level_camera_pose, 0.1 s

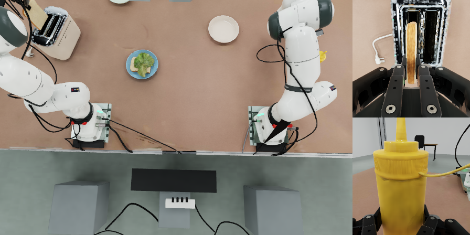R 788 1074 547, 32 23 -92, -95 1 -33, 62. L -742 858 749, 2 100 1, 96 -2 -30, 16. Camera 1172, 0 98 21, 100 0 0
R697768387532523408405501467062 L315715437502600501596498470016

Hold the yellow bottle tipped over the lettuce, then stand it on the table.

R695763385530524408405500469022 L315712435500600500596500472016
